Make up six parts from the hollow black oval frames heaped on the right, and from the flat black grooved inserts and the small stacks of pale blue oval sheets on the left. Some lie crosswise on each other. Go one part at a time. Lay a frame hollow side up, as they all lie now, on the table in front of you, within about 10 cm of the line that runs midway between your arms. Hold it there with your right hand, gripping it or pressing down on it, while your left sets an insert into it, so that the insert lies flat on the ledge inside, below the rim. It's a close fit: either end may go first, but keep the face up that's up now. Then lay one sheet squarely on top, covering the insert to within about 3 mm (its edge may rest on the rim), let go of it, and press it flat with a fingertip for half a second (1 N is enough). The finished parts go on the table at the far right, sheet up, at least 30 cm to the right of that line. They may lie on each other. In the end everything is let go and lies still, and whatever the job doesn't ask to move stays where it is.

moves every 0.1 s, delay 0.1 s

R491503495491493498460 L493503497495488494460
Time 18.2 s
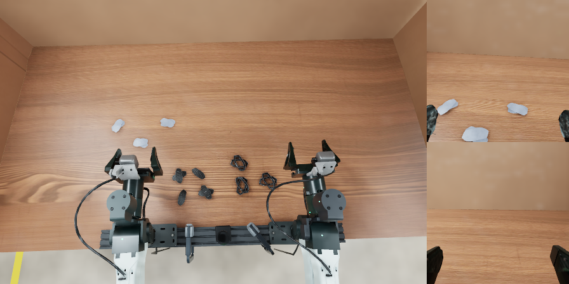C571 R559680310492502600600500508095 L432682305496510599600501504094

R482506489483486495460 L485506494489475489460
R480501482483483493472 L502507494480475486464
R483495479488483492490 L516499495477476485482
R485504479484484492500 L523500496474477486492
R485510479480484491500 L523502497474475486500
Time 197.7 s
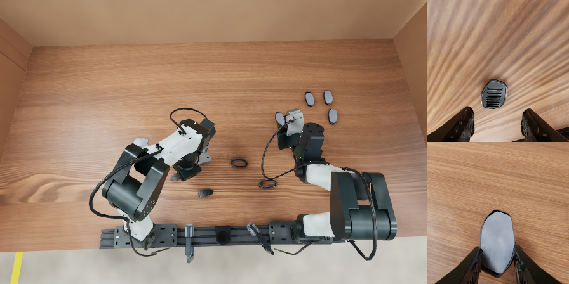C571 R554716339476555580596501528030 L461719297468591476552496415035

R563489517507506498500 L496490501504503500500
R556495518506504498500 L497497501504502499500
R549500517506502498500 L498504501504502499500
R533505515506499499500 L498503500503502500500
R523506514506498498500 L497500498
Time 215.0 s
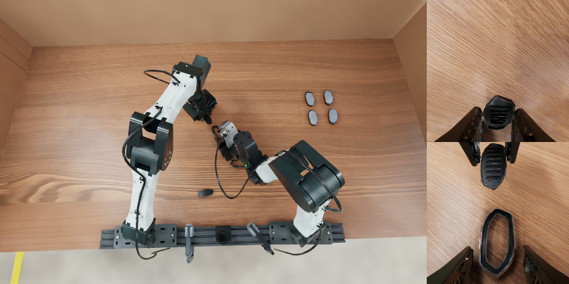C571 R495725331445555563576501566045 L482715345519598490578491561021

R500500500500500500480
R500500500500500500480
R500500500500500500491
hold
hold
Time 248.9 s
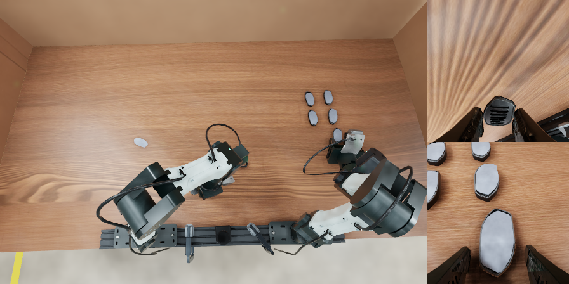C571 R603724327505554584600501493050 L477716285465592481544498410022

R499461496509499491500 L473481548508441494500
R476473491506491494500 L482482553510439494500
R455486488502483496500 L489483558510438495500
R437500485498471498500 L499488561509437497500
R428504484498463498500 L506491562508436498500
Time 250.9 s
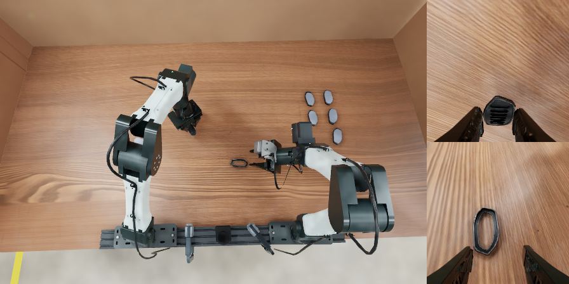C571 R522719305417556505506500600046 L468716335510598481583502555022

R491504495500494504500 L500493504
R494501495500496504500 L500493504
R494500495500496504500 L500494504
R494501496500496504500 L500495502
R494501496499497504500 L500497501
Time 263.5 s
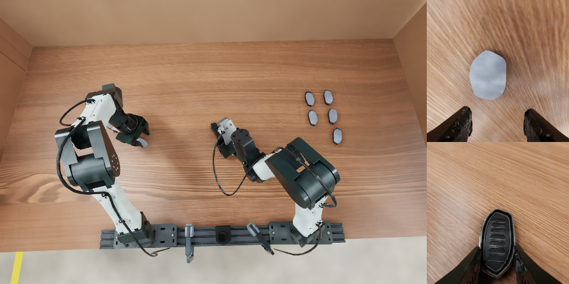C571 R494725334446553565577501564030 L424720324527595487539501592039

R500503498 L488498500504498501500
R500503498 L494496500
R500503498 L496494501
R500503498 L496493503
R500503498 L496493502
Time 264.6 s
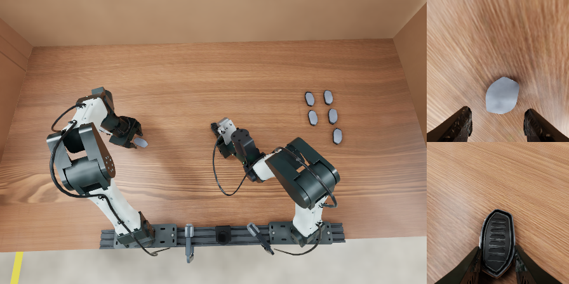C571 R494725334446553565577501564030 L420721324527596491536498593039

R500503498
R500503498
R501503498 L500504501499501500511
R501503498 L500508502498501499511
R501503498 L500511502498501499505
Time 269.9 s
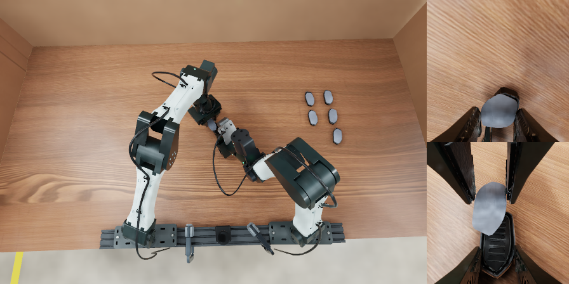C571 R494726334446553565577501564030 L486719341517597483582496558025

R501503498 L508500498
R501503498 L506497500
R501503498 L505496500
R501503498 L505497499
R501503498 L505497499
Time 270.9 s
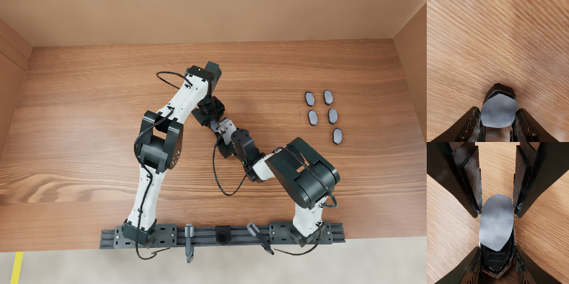C571 R494726334446553565577501564030 L489720340517596480581497558025

R501502498
R501502498
R501502499 L502502498498499501500
R501503498 L505503495497498502500
R501502498 L506505494497499501500
R501502499 L506504493
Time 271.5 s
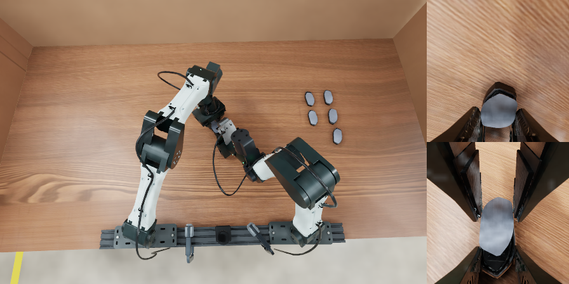C571 R494726334446553565577501564030 L490721339517596478581499559024

R501503498 L503503496
R501502499 L501503497
R501502499 L500503498
R501502499 L499503497
R501502499 L499503497
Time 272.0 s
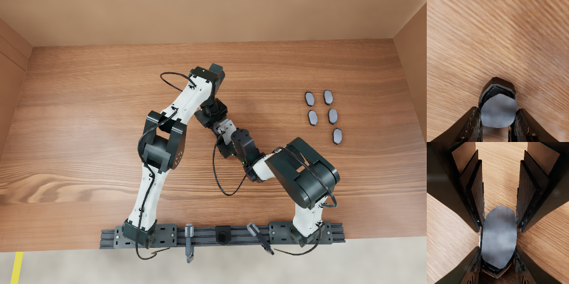C571 R494726334446553565577501564030 L491721338517596477581500559024

R501502498 L499503497
R501502498 L499503497
R501502499 L499503497
R501502499 L499503498
R501502499
R501502499
R501502499
R501502499
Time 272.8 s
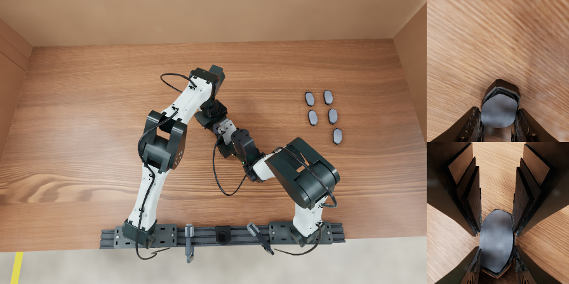C571 R494726334446553565577501564030 L491722337516596476581501559024

R501502499
R501502499 L500499500500500501514
R501502499 L500499500500500501505
R501502499
R501502499
R501502499
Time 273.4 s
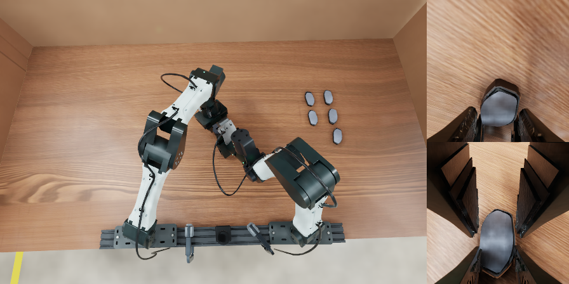C571 R494726334446553565577501564030 L491722337516596476581501559030

R501502499
R501502499 L500499502
R501502499 L499494502501500500500
R501502499 L499489503502500499500
R501502499 L501487506504500498500
R501502499 L503484509505500498500
R501502499 L507485510505501498500
R501502499 L512486512506502497500
R501502499 L512491507504503498500
R501502499 L509498502502503499500
R501502499 L505504500500502500500
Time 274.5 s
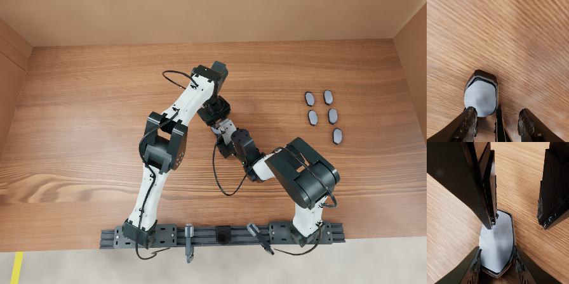C571 R494726334446553565577501564030 L494719340518596481582496558030

R501502499 L501508500
R501502499 L500511501498501501500
R501502499 L499512500
R501502499 L500510501
R501502499 L500508501499501501500
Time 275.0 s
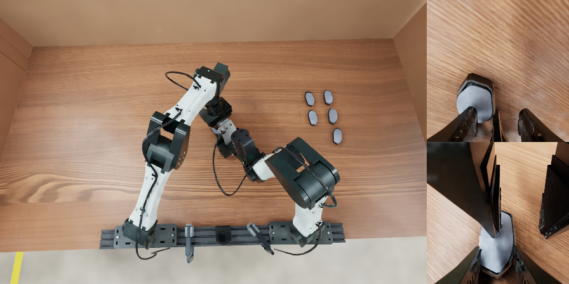C571 R494726334446553565577501564030 L495722340517596479582497557030

R501502499 L500505500
R501502499 L500505501
R501502499 L500504500
R501502499 L500504500
R501502499 L500504500
R501502499 L500504500
R501502499 L500503500
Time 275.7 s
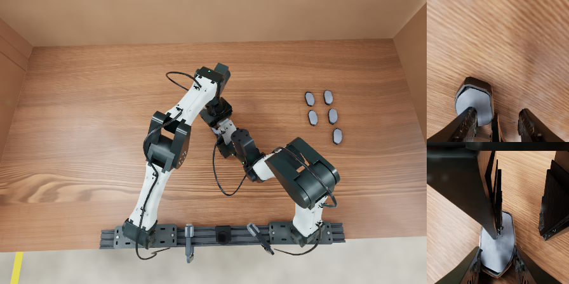C571 R494726334446553565577501564030 L495722340517596479582498557030

R501502499 L500503500
R501502499 L500503500
R501502499 L500503499
R501502499 L499503499
R501502499 L499503498
R501502499 L499503498
R501502499 L499502498
R501502499 L499502499
R501502499 L499502499
R501502499 L499502499
R501502499 L499502499
R501497499501499500500 L500488499502500499500
R501491499502499501500 L500474500504500498500
R501491499 L499470501505500497500
R501492499 L498467503507501497500
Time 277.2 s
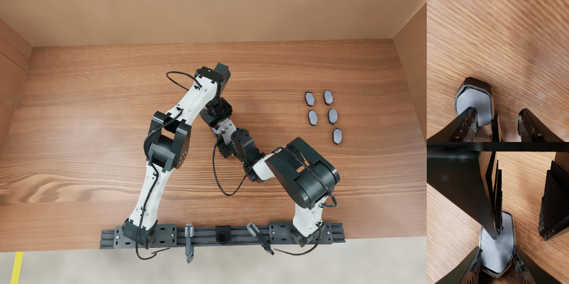C571 R494726334446553565577501564030 L495722340517596479582498557030

R501492499 L489453509510501497500
R501492499 L480440515513500497500
R501492498 L466438506514499498510
R501492499 L449444495512497501510
R500479501505500503500 L444461480509496503506
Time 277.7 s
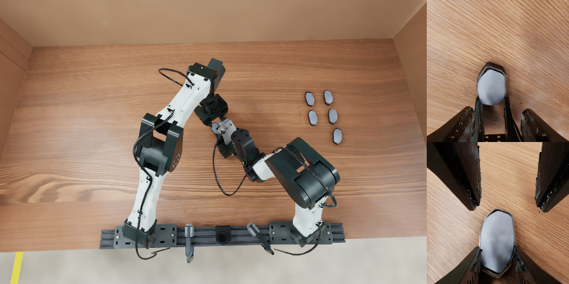C571 R494726334446553565577501564030 L489713339517597483583495555037

R498466503507500505500 L447475471507497504500
R504454504508501506500 L455484468504497505500
R509442506509502507500 L462487472503498504500
R531445506509506506500 L472487483504498503500
R551455504508510505500 L479487489504498502500
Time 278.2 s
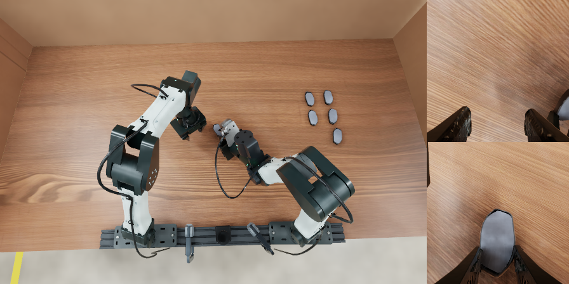C571 R498719331446553565577500564030 L471711325511598483582501558040

R567470502506513503500 L487485498506498500500
R569476501506513502500 L492483502506498499500
R568479501507512502500 L494482505507498499500
R567481501507512502500 L495481505507498499500
R567485500506511501500 L495487505505498499500
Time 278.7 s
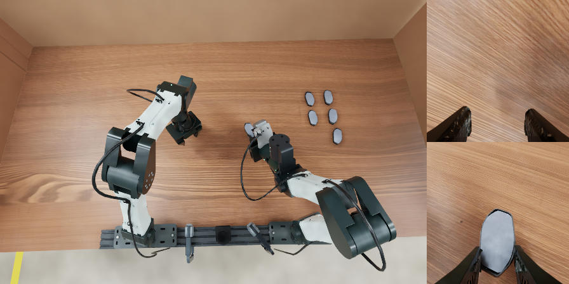C571 R527715328460554574588500547030 L468712322510598481581503558040

R567487499506510501500 L495493505504498500500
R568487500506510501500 L496494505503499500500
R567487500507510500500 L497494503
R567485501508509499500 L497494503
R568485501509509498500 L497494503
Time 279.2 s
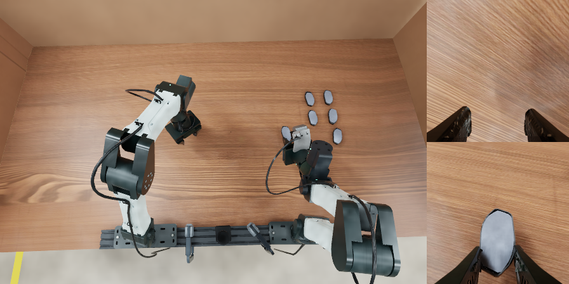C571 R558718326478556580597501526030 L467712323510598483581502558040

R562490501508507498500 L497494503
R555497503507505499500 L497494503
R540500507507502498500 L498494502
R531499512508500497500 L499494502
R520495514508498497500 L500494502
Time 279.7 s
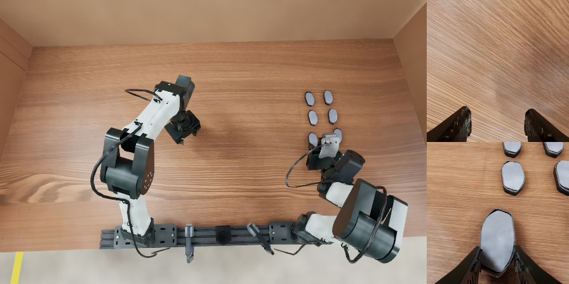C571 R580724322489557582599503511030 L467712323509598483581502559040

R514493514506498498500 L500495501
R511493512505499498500 L500495501
R511495510504501499500 L500497501
R511497509503502499500
R511498508
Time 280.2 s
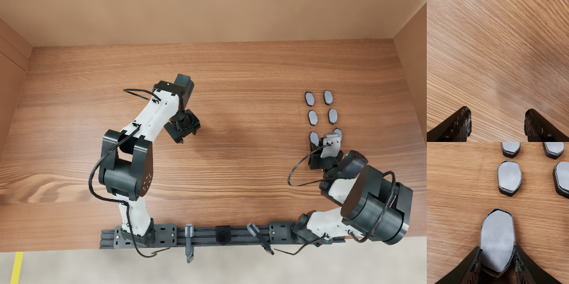C571 R582725323486554583599502515030 L467710324510598485581501559040

R511498507
R511498505
R511498505
R511498505500503499500
R511498505500503499500
R511497505501503499500
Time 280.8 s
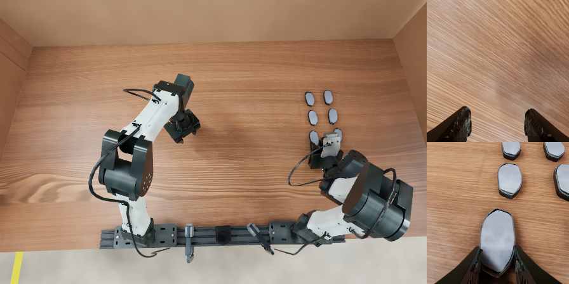C571 R582725324486553583599502516030 L467710324510598485581501559040

R511497505501503499500
R511498504500503499500
R510498504500503499500
R509498503501503499500
R507498502
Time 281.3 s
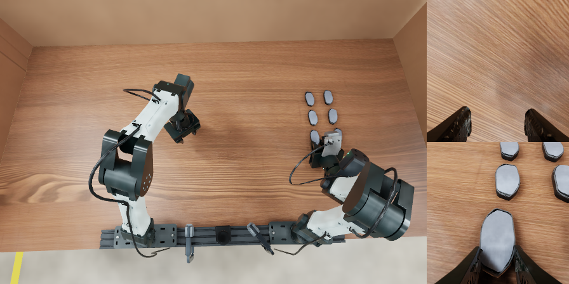C571 R583725325485553583599503516030 L467710324510598485581501559040

R506498501
R504498501
R503498501
R502498501
R501498501
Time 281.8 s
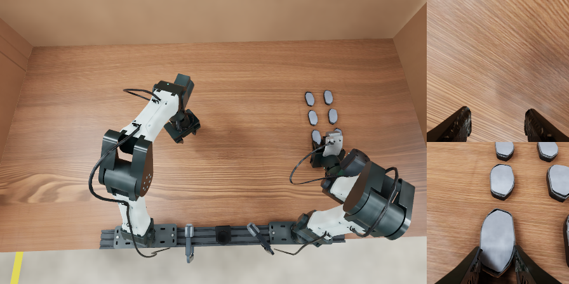C571 R584725325487553584599502514030 L467710324510598485581501559040

R500498501
R500498501
R499498501
R499498501
R499498501
R499498501
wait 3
R501493502502500499520
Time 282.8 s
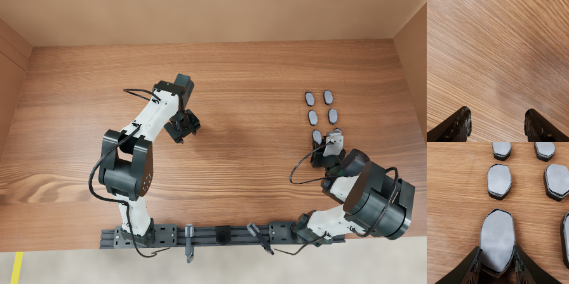C571 R584725325488554584599502513030 L467710324510598485581501559040

R501488503503500498521
R502478504506499496511
R501469505508499494500
R498461501511497493500
R496456498512496492500
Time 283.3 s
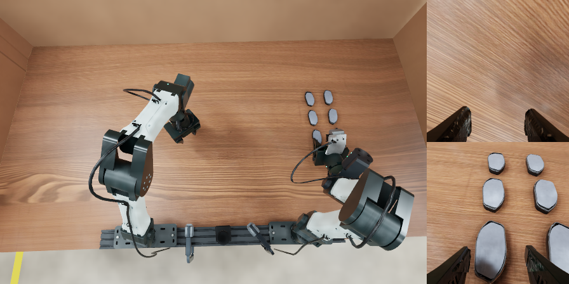C571 R586719326492549587599497511050 L467710324510598485581501559040

R494464487507495495500
R492473478502494498500
R491485472496495502500
R492490470494495505500
R494492478496495504500
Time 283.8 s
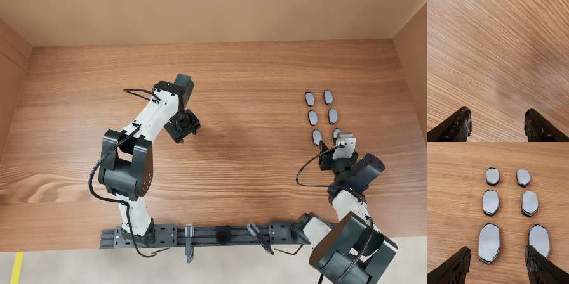C571 R586710318493551585600498509050 L467710324510598485581501559040

R498487489500495501500
R497486499503494499500
R497487503505494498500
R496488505505494498500
R496489504504495499500
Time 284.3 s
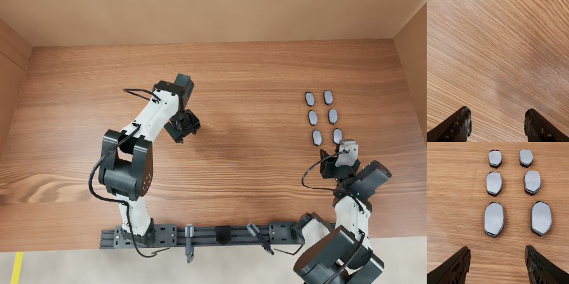C571 R586711312491556582600503508050 L467710324510598485581501559040

R496489504504495499500
R496489504504495499500
R497491504504496499500
R498494502503497499500
R499497501
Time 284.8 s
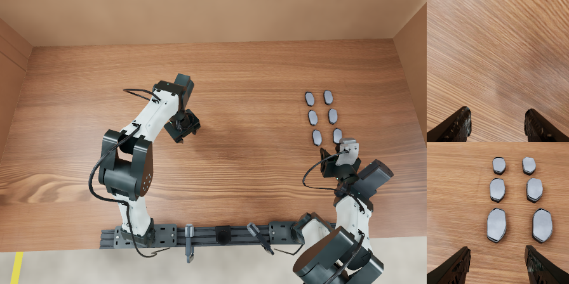C571 R586708313488554583599502512050 L467710324510598485581501559040

hold
hold
hold
hold
hold
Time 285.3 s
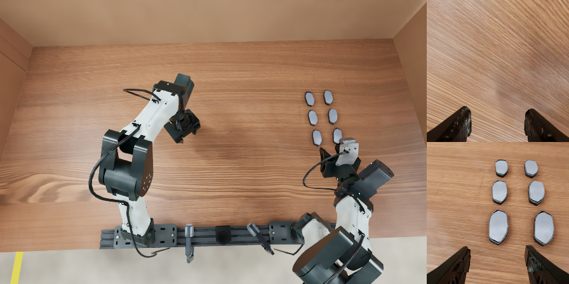C571 R585708313487553584599502514050 L467710324510598485581501559040

hold
hold
hold
hold
hold
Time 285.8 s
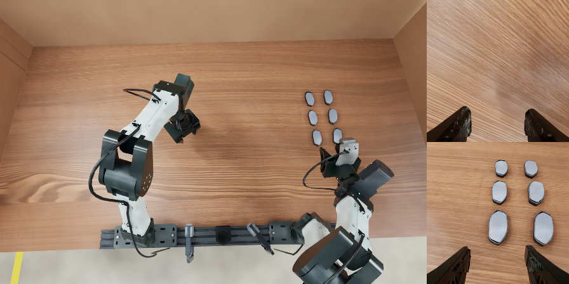C571 R585708313487553584599502514050 L467710324510598485581501559040

hold
hold
hold
hold
hold
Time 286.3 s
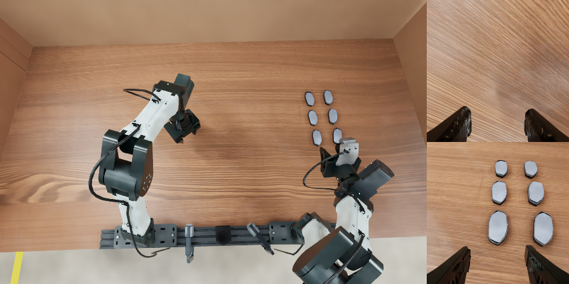C571 R585708313488553584599502514050 L467710324510598485581501559040

done
